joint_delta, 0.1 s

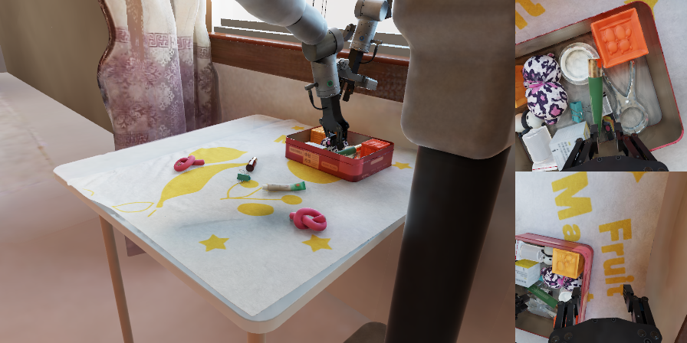R joints 73 60 -86 -78 107 68 -9, 468 -310 142, 10 26 -96, 20 -95 -23, 56. L joints -80 -1 112 -76 -51 45 -34, 336 -129 66, -8 -25 -97, -97 24 2, 21. Camera -225 623 384, 70 -60 -40, -65 -76 0

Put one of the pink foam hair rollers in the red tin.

R500500500500500500500501 L441558518410523462450540
